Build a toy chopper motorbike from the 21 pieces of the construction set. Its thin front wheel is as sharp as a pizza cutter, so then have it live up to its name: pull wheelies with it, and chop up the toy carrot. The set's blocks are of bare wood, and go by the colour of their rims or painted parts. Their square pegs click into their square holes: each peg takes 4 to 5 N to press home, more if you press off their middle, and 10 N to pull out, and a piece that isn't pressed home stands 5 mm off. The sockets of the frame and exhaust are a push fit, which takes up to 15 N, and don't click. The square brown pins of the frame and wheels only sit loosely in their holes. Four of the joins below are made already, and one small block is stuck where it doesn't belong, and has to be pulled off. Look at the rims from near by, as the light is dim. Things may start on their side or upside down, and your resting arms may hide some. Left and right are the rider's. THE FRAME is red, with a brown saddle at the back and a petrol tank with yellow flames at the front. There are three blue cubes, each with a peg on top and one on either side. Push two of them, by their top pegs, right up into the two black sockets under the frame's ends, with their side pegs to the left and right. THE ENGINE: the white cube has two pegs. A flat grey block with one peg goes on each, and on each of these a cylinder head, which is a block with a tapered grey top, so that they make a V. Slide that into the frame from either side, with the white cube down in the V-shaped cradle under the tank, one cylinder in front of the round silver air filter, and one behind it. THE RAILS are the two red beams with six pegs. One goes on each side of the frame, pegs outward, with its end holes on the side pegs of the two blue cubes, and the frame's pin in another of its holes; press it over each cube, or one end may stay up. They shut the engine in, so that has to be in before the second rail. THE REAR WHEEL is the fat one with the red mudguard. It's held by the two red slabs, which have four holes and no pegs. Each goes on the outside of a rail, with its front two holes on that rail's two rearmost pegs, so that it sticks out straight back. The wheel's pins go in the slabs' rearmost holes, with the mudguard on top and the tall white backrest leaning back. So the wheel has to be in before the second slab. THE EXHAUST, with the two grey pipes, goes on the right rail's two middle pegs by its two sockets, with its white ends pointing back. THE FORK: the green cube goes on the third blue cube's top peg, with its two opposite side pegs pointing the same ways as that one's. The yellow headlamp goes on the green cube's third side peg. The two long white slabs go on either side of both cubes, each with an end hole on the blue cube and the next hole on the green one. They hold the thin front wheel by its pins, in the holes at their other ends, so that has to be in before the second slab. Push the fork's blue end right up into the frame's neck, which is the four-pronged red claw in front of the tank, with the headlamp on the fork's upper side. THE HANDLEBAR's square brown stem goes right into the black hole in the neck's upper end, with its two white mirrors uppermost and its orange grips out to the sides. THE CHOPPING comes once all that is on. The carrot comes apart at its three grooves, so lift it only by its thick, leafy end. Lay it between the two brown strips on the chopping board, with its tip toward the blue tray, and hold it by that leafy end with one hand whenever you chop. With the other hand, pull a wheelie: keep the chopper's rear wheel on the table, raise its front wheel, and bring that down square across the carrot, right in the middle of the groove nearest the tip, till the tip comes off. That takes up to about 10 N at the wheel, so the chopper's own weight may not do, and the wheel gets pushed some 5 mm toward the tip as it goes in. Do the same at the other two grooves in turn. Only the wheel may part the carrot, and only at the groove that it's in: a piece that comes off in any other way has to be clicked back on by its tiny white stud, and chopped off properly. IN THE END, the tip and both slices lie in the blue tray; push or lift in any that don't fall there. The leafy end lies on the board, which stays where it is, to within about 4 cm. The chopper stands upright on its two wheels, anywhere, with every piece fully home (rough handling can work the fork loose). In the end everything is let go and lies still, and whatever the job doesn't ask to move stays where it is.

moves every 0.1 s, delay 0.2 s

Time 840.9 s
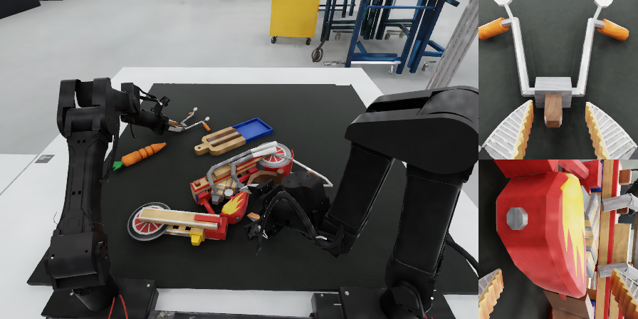C541 R504630356433542562473409532074 L443637452567557547559497419037

R496495501 L501499509501498504500
R496495501 L500498508501498504500
R497496502 L501499508501498503500
R497496502 L500500507501498503500
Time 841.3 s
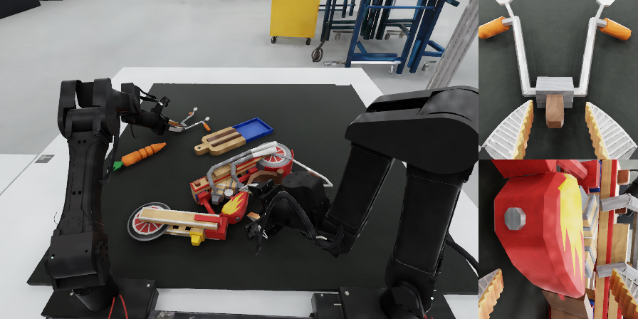C541 R504629356433541562473409532074 L443637453567557547559497419037

R497496502 L500500507501498503500
R497496501 L501500507501498504500
R497496502 L501500507501498504500
R497496502 L500500507501498504500
R497496501 L500500507501498503500
R497496501 L501500507501498503500
R497496502 L501500507501498503500
R497496502 L501500507501498504500
R497496502 L501500506501499504500
R497496501 L501500506501499504500
R497496501 L501500506501499504500
R497497501 L501500506501498503500
R497497501 L501500506501498503500
R497497501 L501500506501499503500
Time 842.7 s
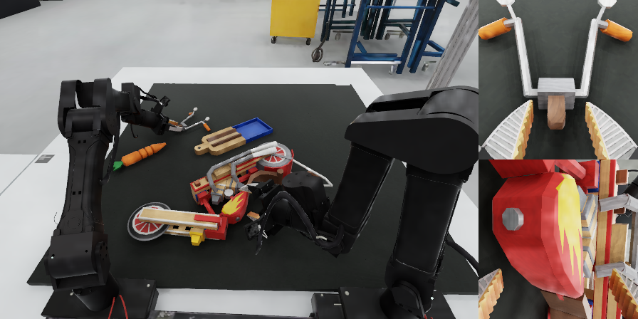C541 R504629356433541562474409531074 L443637453567558547560497420037

R497497501 L500500506501499503500
R497497501 L500500505501499503500
R497497501 L500500505
R497497501 L500501504
